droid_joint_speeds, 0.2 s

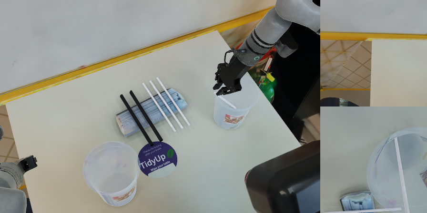R joints 62 81 -107 -60 -98 -88 -61, 435 -138 187, 11 34 -93, -99 3 -10, 15. L joints -28 -16 132 110 86 32 145, 396 394 267, 57 2 -82, 3 -100 0, 19. Camera 7 233 973, 48 -22 -85, -41 -91 0

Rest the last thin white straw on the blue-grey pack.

[-0.02, 0.05, -0.02, 0.01, -0.03, 0.05, -0.01, 0.77, 0.00, 0.00, 0.00, 0.00, 0.00, 0.00, 0.00, 0.69]
